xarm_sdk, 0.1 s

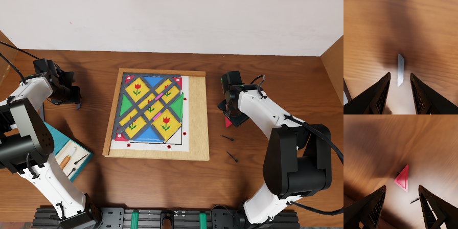R 380 -258 63, 19 -28 -94, -82 -57 0, 64. L 457 408 44, 34 3 -94, 9 -100 -1, 38. Camera 48 -1 751, 43 -1 -90, 1 -100 2
right.set_servo_cartesian([380.2, -257.7, 62.7, 179.8, -19.8, -55.0])
right.set_gripper_position(597)
left.set_servo_cartesian([456.6, 408.4, 44.3, -179.7, -20.2, 4.8])
left.set_gripper_position(354)

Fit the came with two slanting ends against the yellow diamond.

right.set_servo_cartesian([380.0, -257.8, 62.5, 179.8, -19.8, -55.0])
right.set_gripper_position(604)
left.set_servo_cartesian([458.9, 407.5, 33.0, -179.7, -20.2, 3.7])
left.set_gripper_position(358)
